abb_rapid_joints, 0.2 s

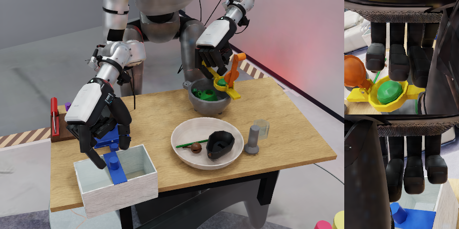R joints -58 -25 -2 -26 -82 77 45, 347 -240 301, 50 36 -78, 58 -81 0, 54, tips 7 74 203, -10 183 199, -14 78 131, -32 79 122, -51 87 115. L joints 30 84 -23 -48 104 31 18, 62 114 272, -8 6 -99, -25 96 8, 15, tips -57 -100 196, -69 -160 185, -50 -79 119, -66 -78 108, -83 -83 96. Camera 949 -281 874, -76 22 -62, 28 96 0
T_ROB_R: MoveAbsJ [-57.6,-25.1,-1.6,-26.1,-81.8,76.9,44.9], vmax, fine, tool0;
T_ROB_R: g_MoveTo 54.3;
T_ROB_R: Set_thumb [6.9,74.0,202.9];
T_ROB_R: Set_index [-10.0,183.1,198.6];
T_ROB_R: Set_middle [-14.3,78.3,130.8];
T_ROB_R: Set_ring [-31.7,79.4,121.8];
T_ROB_R: Set_little [-51.5,87.1,115.3];
T_ROB_L: MoveAbsJ [30.1,84.2,-23.4,-47.5,103.5,31.1,17.7], vmax, fine, tool0;
T_ROB_L: g_MoveTo 15.5;
T_ROB_L: Set_thumb [-57.1,-100.0,195.9];
T_ROB_L: Set_index [-69.5,-159.7,184.9];
T_ROB_L: Set_middle [-49.7,-79.3,119.1];
T_ROB_L: Set_ring [-65.6,-78.5,108.1];
T_ROB_L: Set_little [-83.2,-83.2,95.7];

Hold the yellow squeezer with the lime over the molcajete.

T_ROB_R: MoveAbsJ [-57.5,-24.5,-1.8,-26.6,-81.5,76.6,44.6], vmax, fine, tool0;
T_ROB_R: g_MoveTo 49.9;
T_ROB_R: Set_thumb [6.9,74.2,203.0];
T_ROB_R: Set_index [-10.0,183.2,198.5];
T_ROB_R: Set_middle [-14.3,78.3,130.7];
T_ROB_L: MoveAbsJ [27.1,84.0,-24.7,-51.3,104.2,26.9,13.7], vmax, fine, tool0;
T_ROB_L: g_MoveTo 0.0;
T_ROB_L: Set_thumb [-57.1,-99.8,195.9];
T_ROB_L: Set_index [-69.5,-159.6,184.9];
T_ROB_L: Set_middle [-49.7,-79.3,119.0];
T_ROB_L: Set_ring [-65.6,-78.4,108.0];
